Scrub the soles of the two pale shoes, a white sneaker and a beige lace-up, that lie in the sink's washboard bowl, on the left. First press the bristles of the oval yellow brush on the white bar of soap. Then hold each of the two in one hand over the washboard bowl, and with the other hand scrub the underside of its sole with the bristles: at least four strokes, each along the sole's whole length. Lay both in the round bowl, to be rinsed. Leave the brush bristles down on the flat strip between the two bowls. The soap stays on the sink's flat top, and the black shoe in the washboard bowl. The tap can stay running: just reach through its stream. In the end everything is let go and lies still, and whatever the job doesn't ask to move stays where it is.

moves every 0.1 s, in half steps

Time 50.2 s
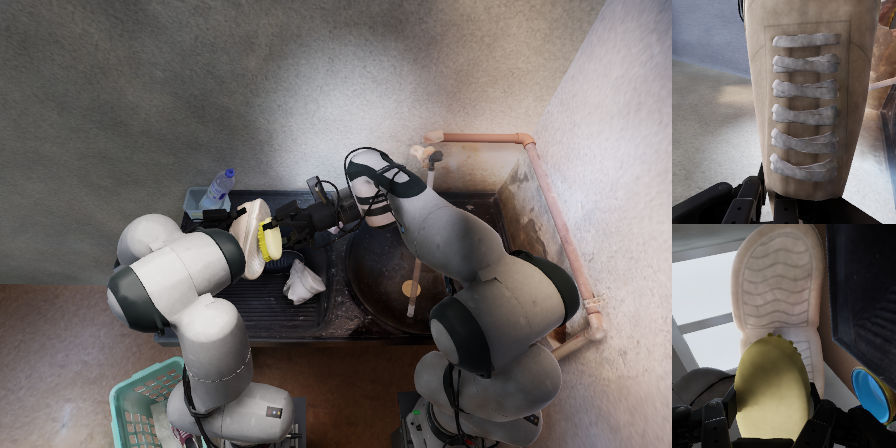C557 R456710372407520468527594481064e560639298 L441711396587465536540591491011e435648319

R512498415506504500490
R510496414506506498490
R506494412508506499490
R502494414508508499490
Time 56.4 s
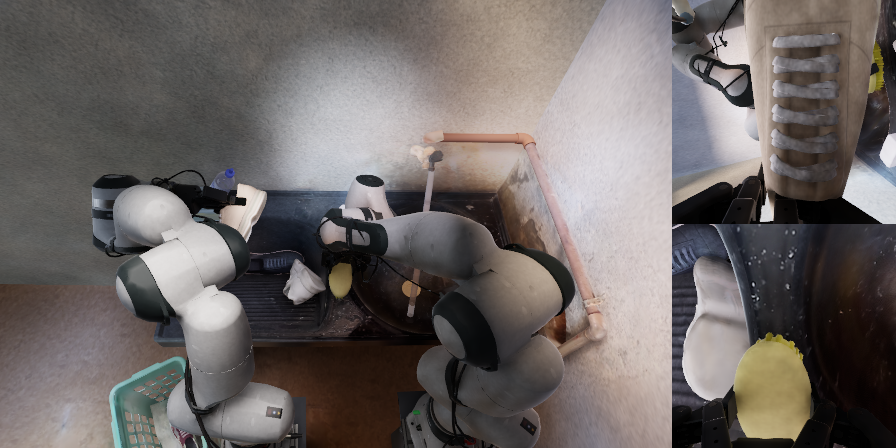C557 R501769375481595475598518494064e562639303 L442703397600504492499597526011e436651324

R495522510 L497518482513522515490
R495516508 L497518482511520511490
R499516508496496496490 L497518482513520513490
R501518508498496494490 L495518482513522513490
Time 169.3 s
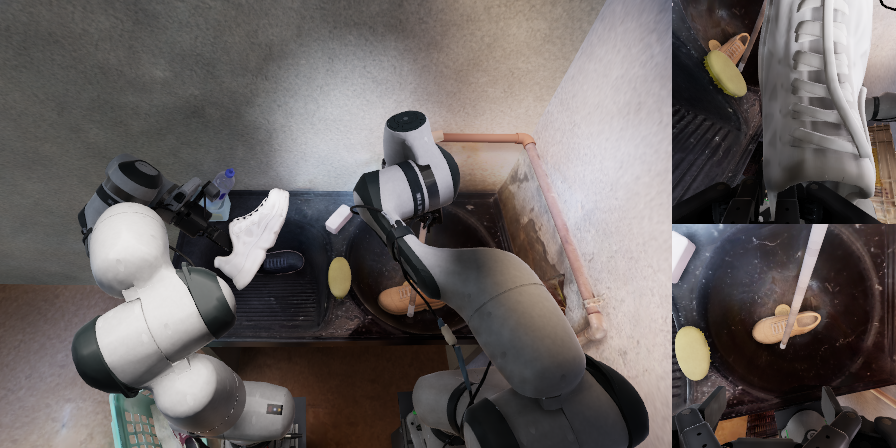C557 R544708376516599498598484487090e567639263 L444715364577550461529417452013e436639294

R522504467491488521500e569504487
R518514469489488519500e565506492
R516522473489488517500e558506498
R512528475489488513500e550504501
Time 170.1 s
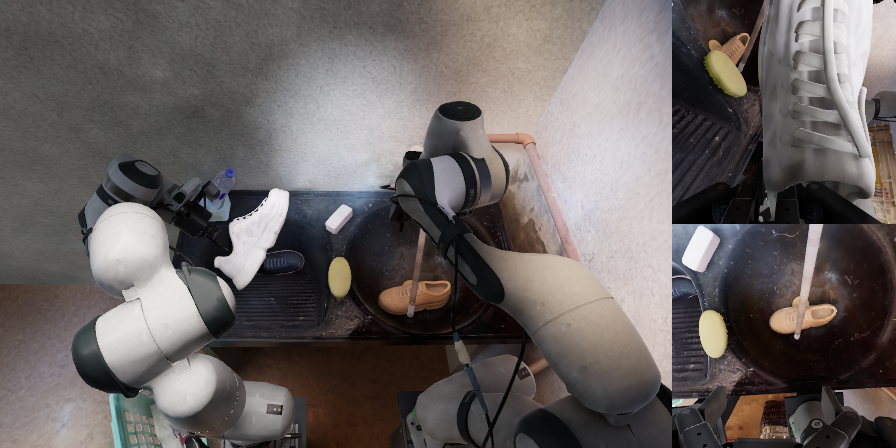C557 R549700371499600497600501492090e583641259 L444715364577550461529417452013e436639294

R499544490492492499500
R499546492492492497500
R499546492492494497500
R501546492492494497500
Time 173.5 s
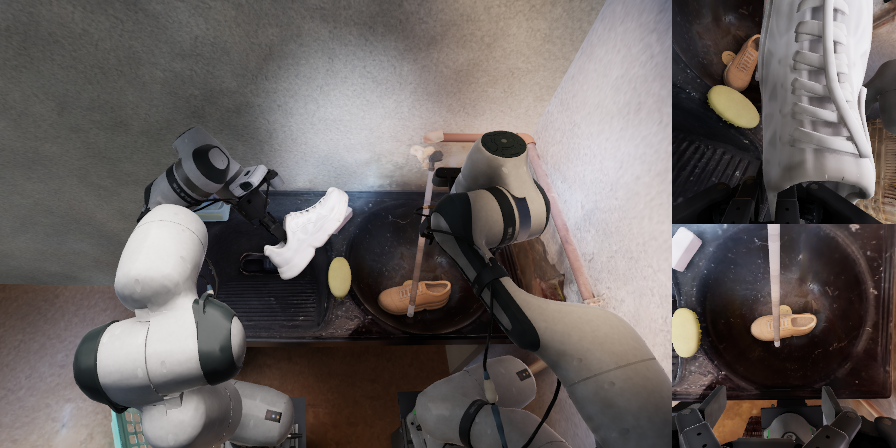C557 R565703365500600507600500498090e590649244 L472717373561570463534435432013e440637285

R558512472522496501500 L572526505526508528490
R546512475518498501500 L558522502522508524490
R546512473520496501500 L560520502522508524490
R550512473522496501500 L560522508524508524490
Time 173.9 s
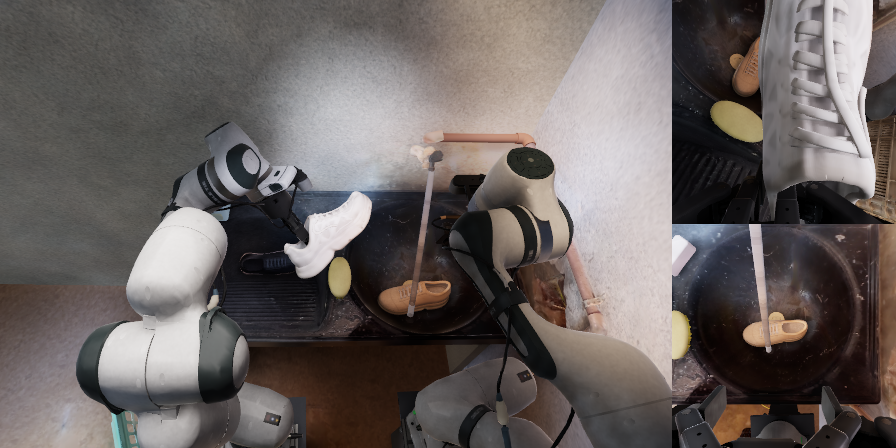C557 R574702362500599516600500499090e592657235 L484720375551580467536446424013e442637282

R558510472524496502500 L569522513528510526490
R544512477520496501500 L554518508523508522490
R544510475520496501500 L558518508524508524490
R546510475520496501500 L559518514526508524490
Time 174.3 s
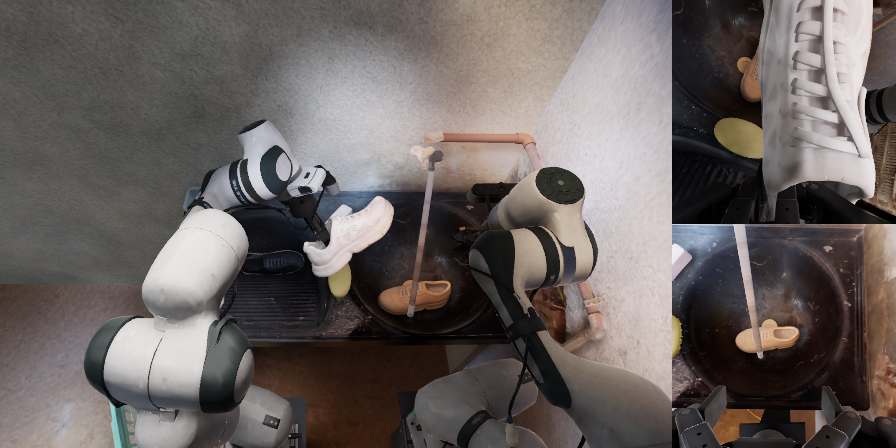C557 R581702359499597523600500500090e593663228 L494722377543586471536455418013e444637281

R556510476522496501500 L567518519530508526490
R544512479518496501500 L553514514525508522490
R540512479520496501500 L557514516525508522490
R537510480520496499500 L561516524526510524490
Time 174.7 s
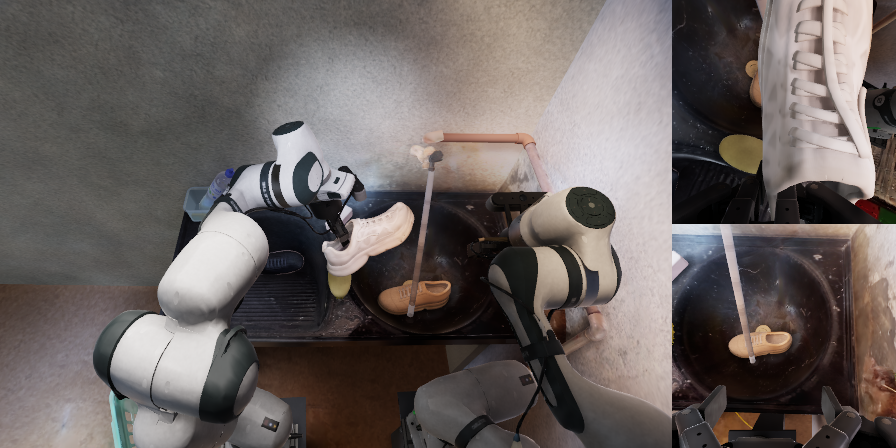C557 R590702356499595531600501502090e594672221 L506723378532592479535468412013e446637281

R544510479520496499500 L570518533530510526490
R533510484516496499500 L558514530525508522490
R527510486516498499500 L566514535525510522490
R523510488516498499500 L567514541527510522490
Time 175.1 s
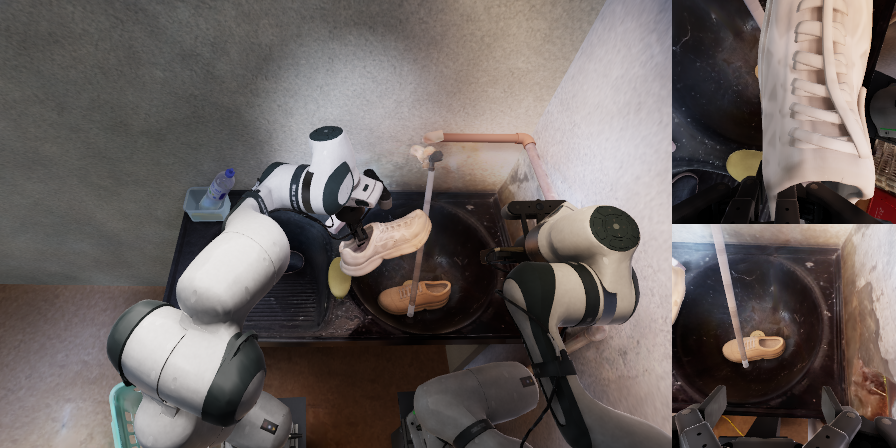C557 R596701354498593536600501503090e594678217 L515726380523596486533479408013e449637282

R525510488514498499500 L579514545528512524490
R519512491512498499500 L566510539525510518490
R508510495510498501500 L571514541525510518490
R500512498508498499500 L573518547527510520490
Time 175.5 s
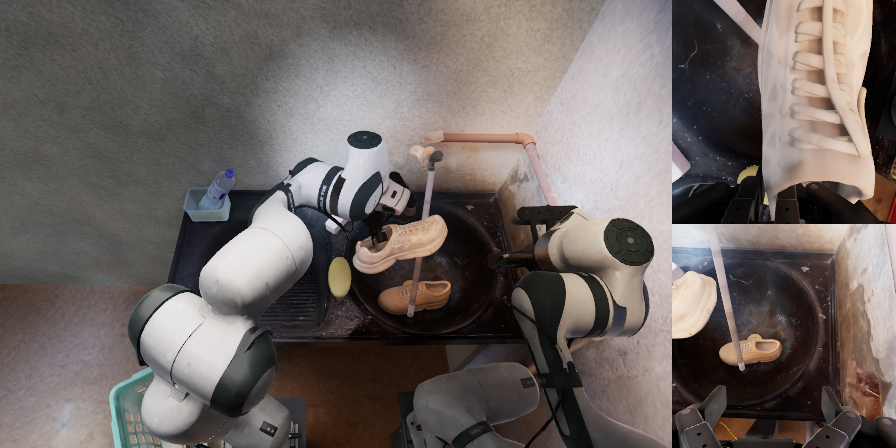C557 R599701352498592540600501503090e593682214 L526728383512599495529492405013e454637287

R498512500506498498500 L581522552531512522490
R498512502 L569518543525510518490
R498510502 L573526545525512518490
R498510500 L573534549525512518490
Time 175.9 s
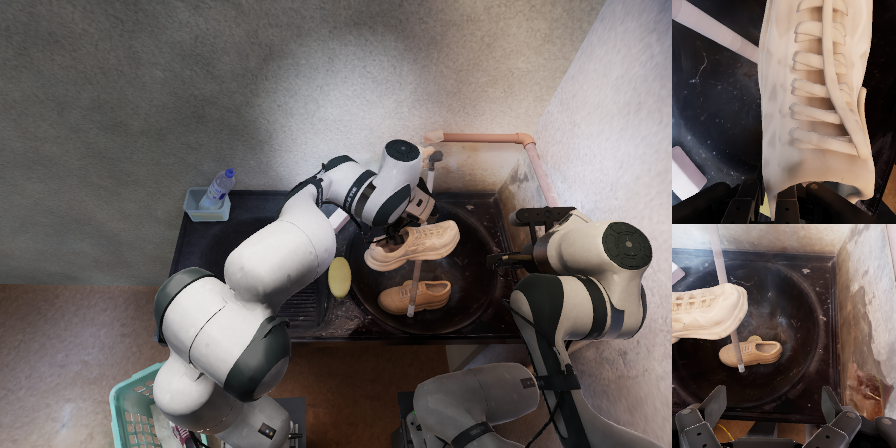C557 R599702353498591541600500504090e593683213 L536732387502600504525503403013e459639294

R500506498 L578540555529514520490
L567532547523512514490
L565542546523512514490
L561550550523512512490
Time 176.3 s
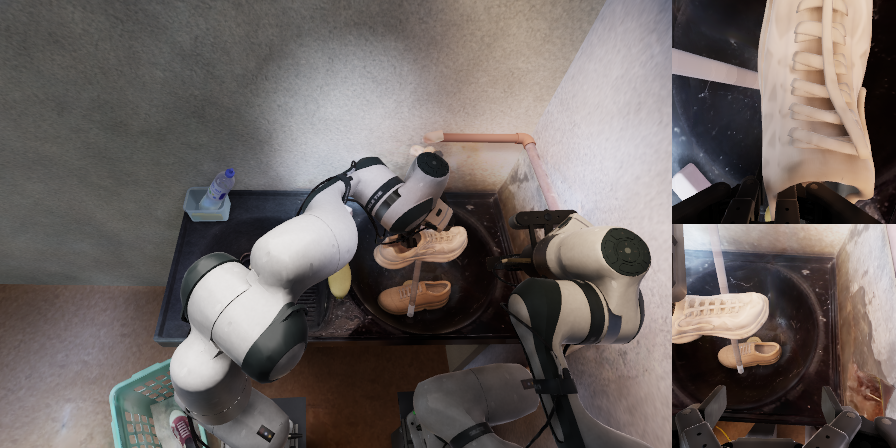C557 R599703352498591542600500504090e592685212 L544739391494599512520513403013e465642301

L560560556525512514490
L553548546521510509490
L547556543519510509490
L539562545518510507490
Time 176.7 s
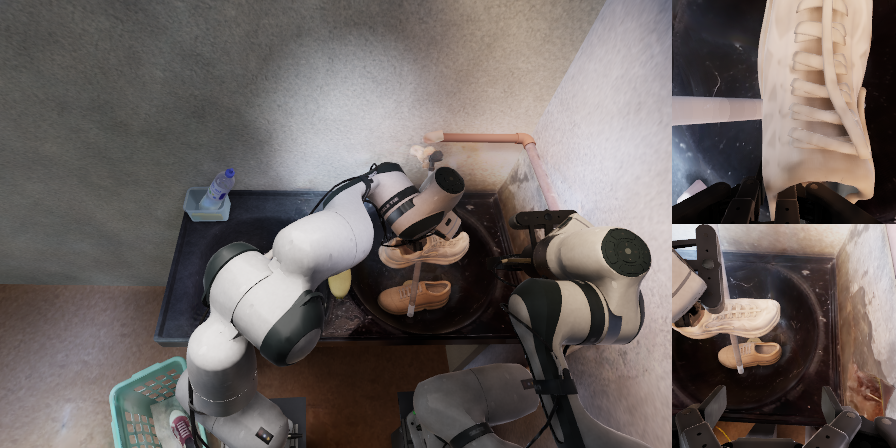C557 R599703352498591542600500504090e592685212 L549749396488598519516520403013e471646308

L535572548518510507490
L529558542516510505490
L525562542516510505490
L521566542516510503490
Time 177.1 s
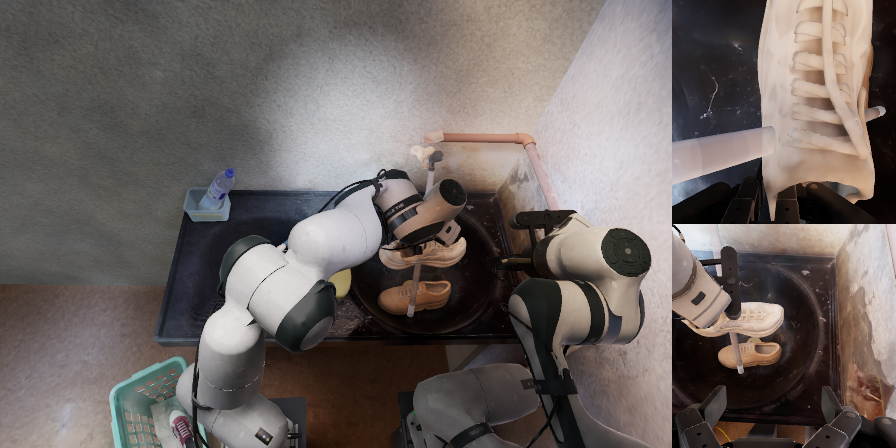C557 R599703352498591542600500504090e592685212 L551760400485597522513524404013e475651314

L519574543516510503490
Re492492501 L520558535514508503490
Re490492501 L520564533514508503490
L522568536514510503490
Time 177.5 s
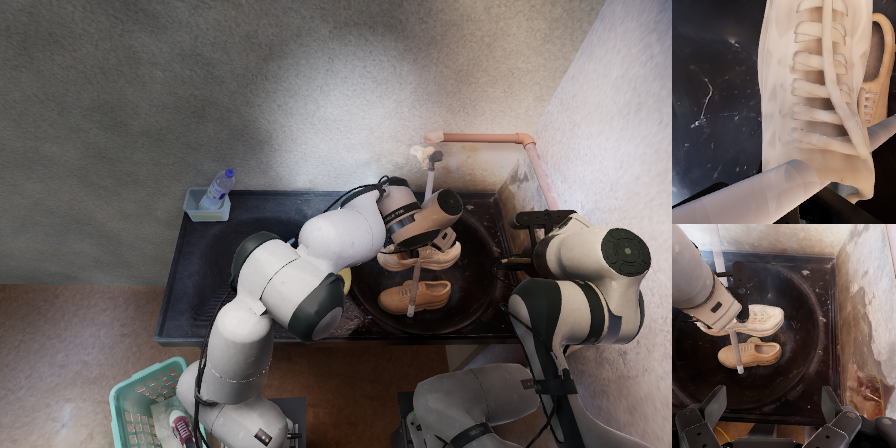C557 R599703352498591542600500504090e591685212 L550771404484596524512526404013e479655318

L522576536514510503490
L520562531512510503490
L522566530512510503490
L522570528514510501490
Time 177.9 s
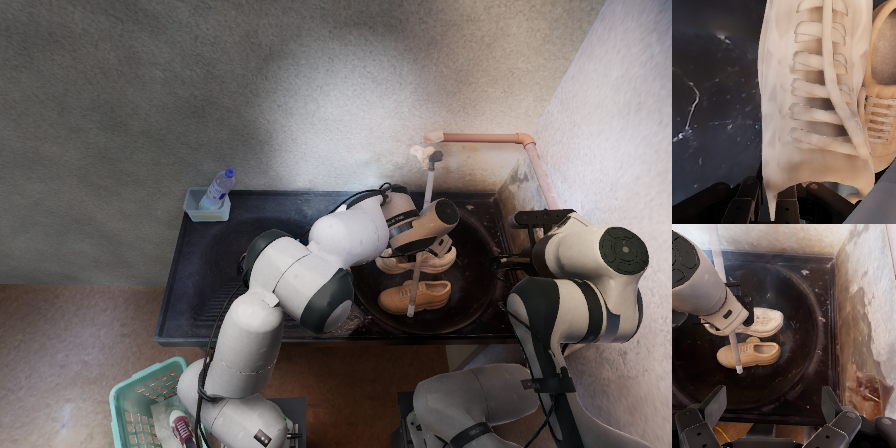C557 R599703353499591542600499504090e591684212 L550781406482595525511527404013e482660322

L522578528514510501490
R496498498 L521564521512510501490
R496498500 L521566517510510501490
L523560516510510501490
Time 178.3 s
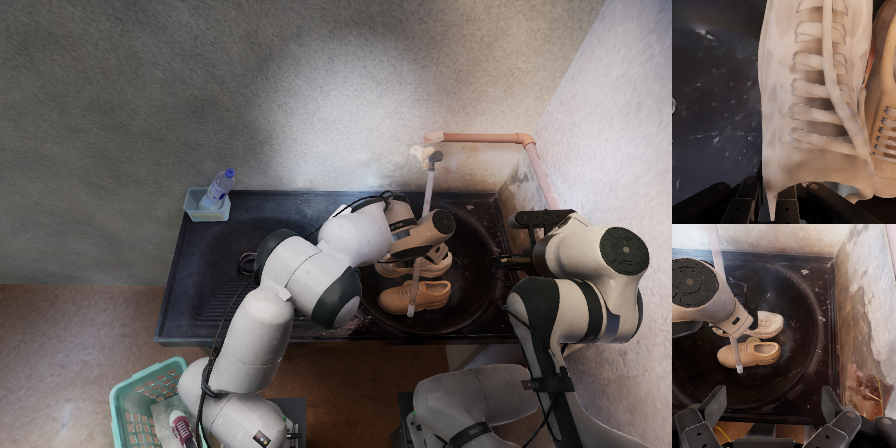C557 R599703352499591542600500504090e590684212 L550793408481595527510529405013e486666326

L523556516510510501490
L521550513510510499490
L521542511510510499490
L519534511510510499490
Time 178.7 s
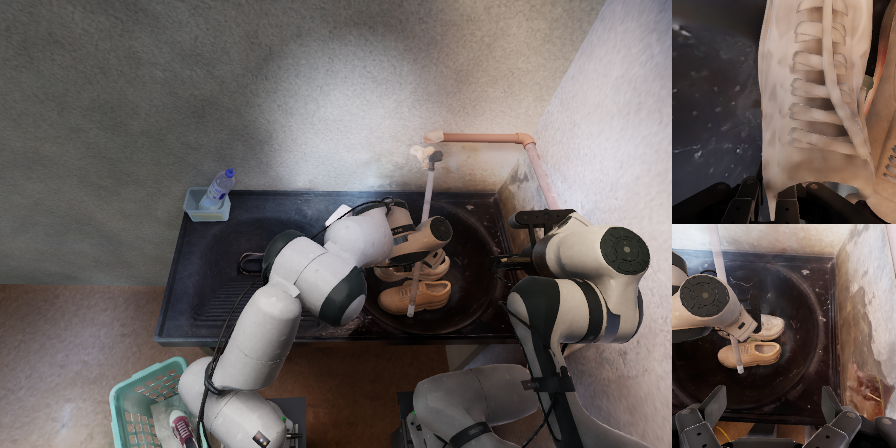C557 R599703352499591542600500504090e590684212 L551803409481595527510529405013e489671329

L519524509510510499490
L519518509510510499490
L520514507510510499490
L520512507510510499490
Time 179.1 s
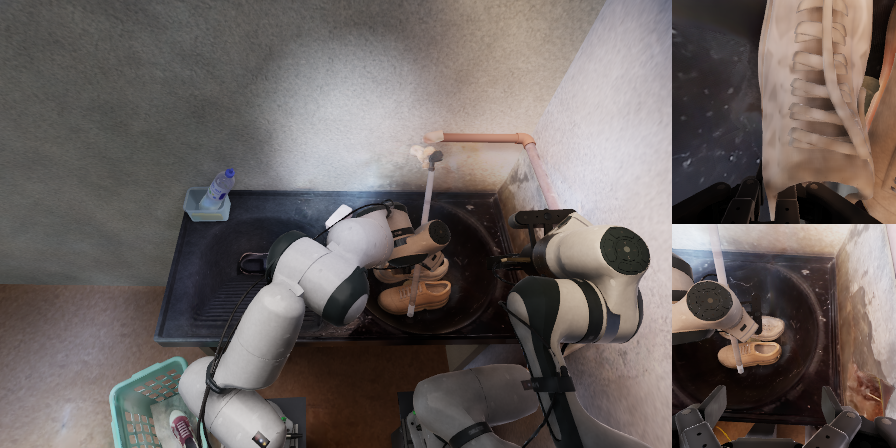C557 R599703352499591542600500504090e590684212 L551806410481594527510529405013e490673330

L520512507510510501490
L520514505510510501490
L520508505510510499490e508508501
L518504505508510499490e504504500
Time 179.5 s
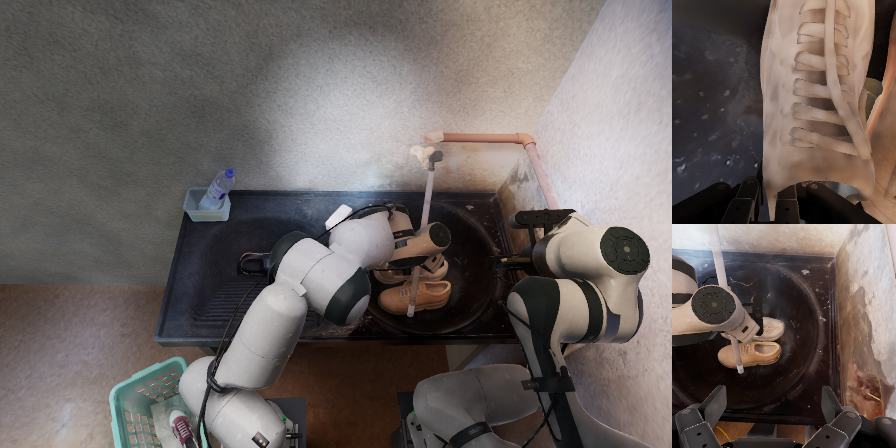C557 R599703352499591542600500504090e590684212 L551809410481594528510530405013e491675331

L518502505508510499490
L516500505506510498490
L516500505506510498490
L516500505506510498490
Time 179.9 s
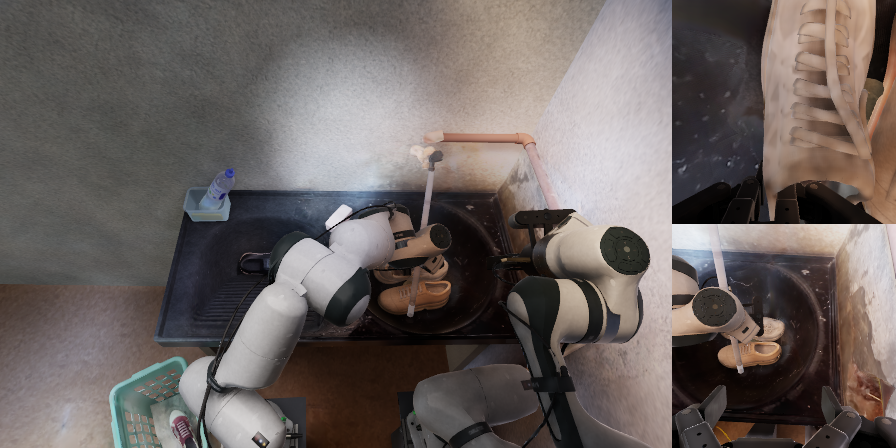C557 R599703352499591542600500504090e590684212 L551809410481594529509531405013e491675331

L514500505506508498490
L510500501504506498490
L508500499
L508500499
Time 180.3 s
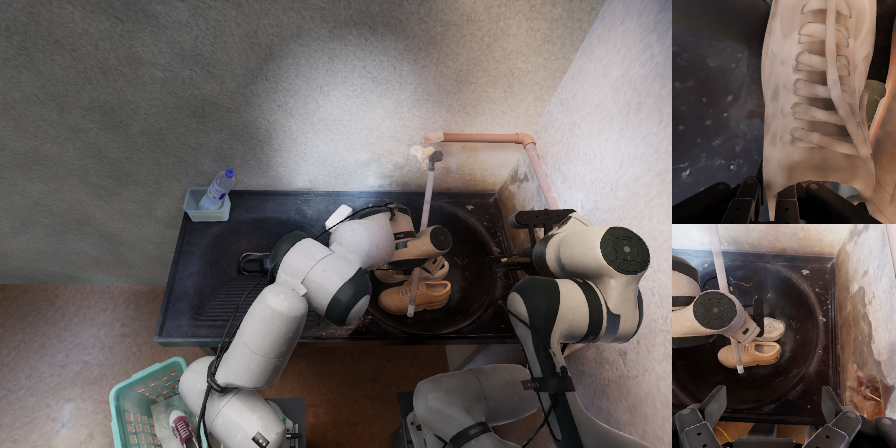C557 R599703352498591542600500504090e590684212 L552809411481593531507533406013e491675331

L508500499
L508500499
L508500499
L508500499
L508500499
L508500499
L508500499
L508500499500504498527
L508500499500504498527
L508500499500504498526
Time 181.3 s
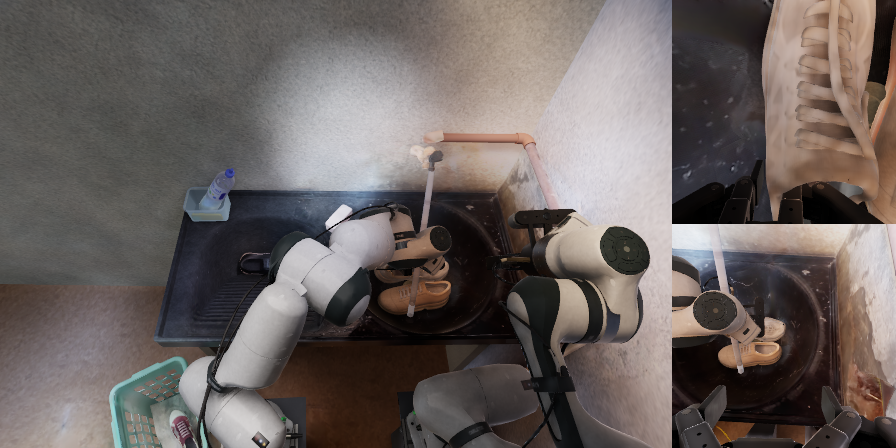C557 R599703352498591542600500504090e590684212 L553809411482593532507533406026e491675331

L504500498500502500518
L500502496500502500509
L498502496
L498502496
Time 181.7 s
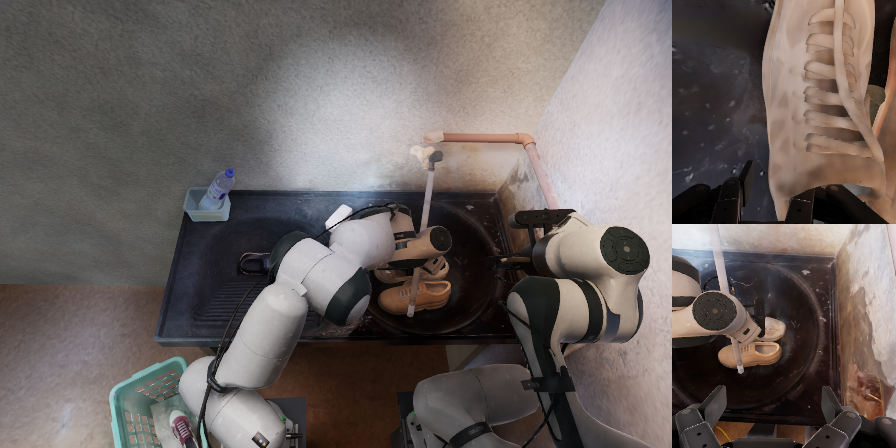C557 R599703352498591542600500504090e590684212 L553808411483593532506533406040e491675331

L498502496
L498502496
L498502496
L498502496
L496502496
L498486494
L501468490
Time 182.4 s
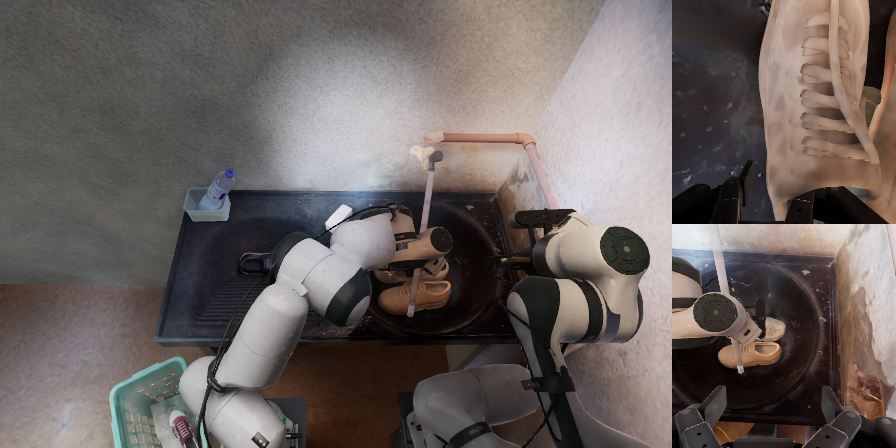C557 R599703352498591542600500504090e590684212 L554809410483593532506533406040e491675330

L503436482
L506404474
L498372466
L487352457498496504500
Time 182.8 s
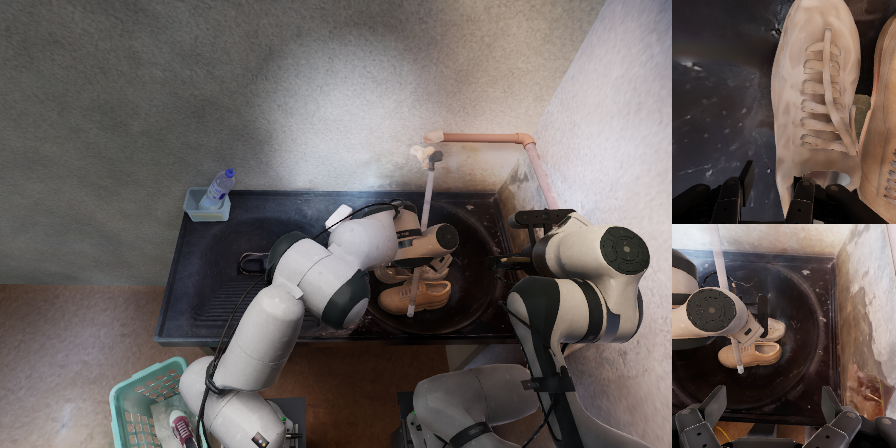C557 R599703352498591542600500504090e590684212 L558799409485593534505535407040e489670327

L469342458496496504540
L457340459494496504540
L442344464494496504540
L434352465494498504537
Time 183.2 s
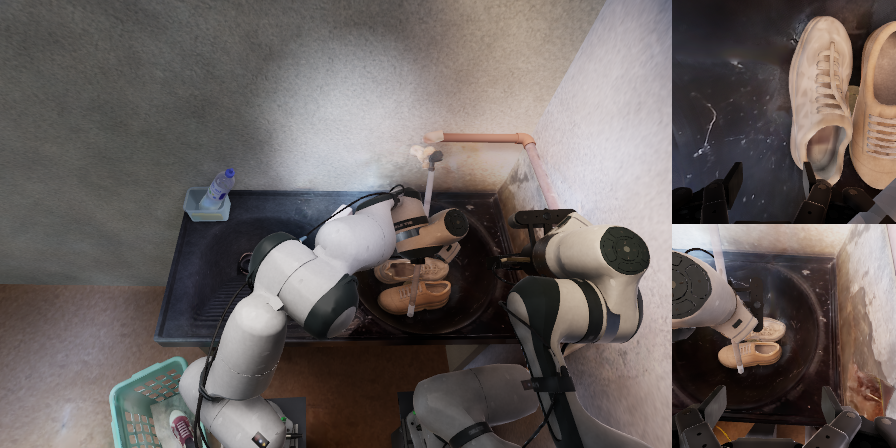C557 R599703352498591542600500504090e590684212 L556776407485592535506536407065e483659320

L434370467492498503528
L438386466492498503518
L450426469492498503509
L464460469492498503500
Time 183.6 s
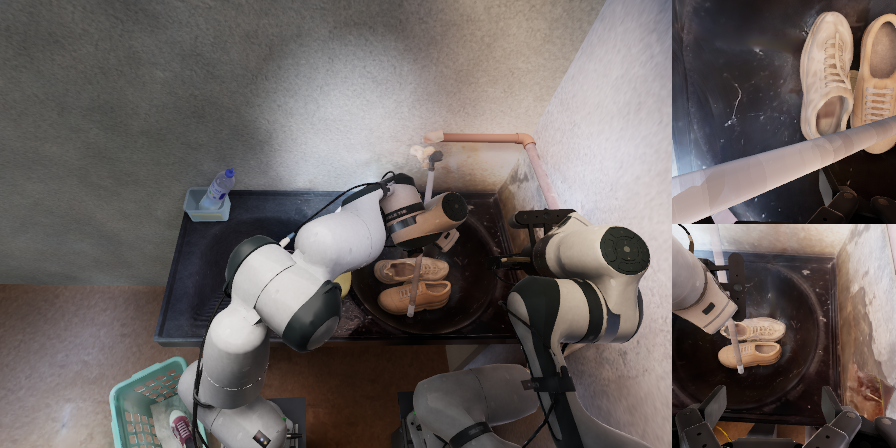C557 R599703352498591542600500504090e590684212 L551760407484592535505537407089e477651313

L474486472492498503500
L480498475492498503500
L482498477492496501500
L483494481492496501500
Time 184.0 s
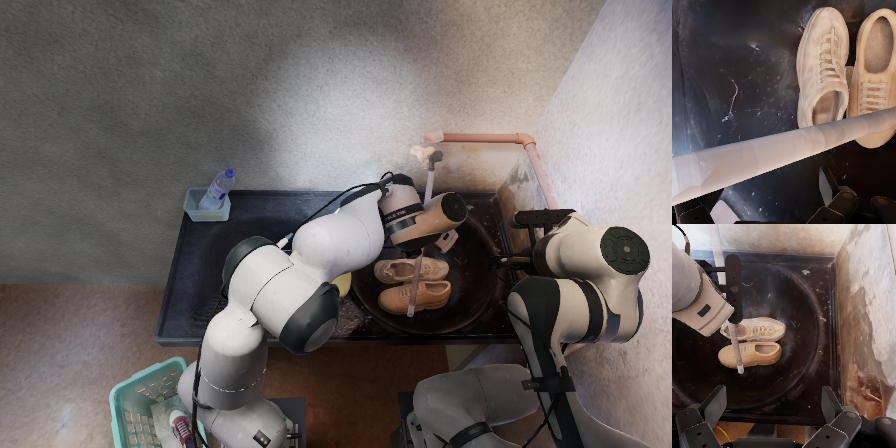C557 R599703352498591542600500504090e590684212 L549760405483593534506535407089e476650312

L485492485494498502500
L489490491
L492492493
L496496496
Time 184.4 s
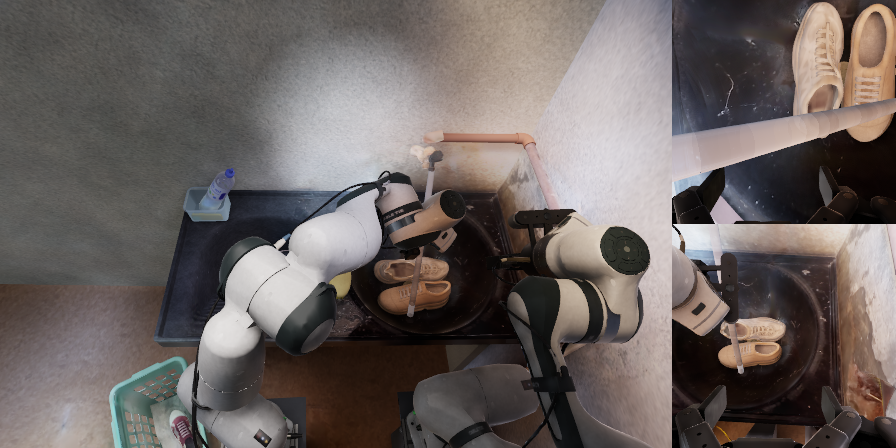C557 R599703352498591542600500504090e590684212 L548759403483593532506533406089e475650312

hold
hold
hold
hold
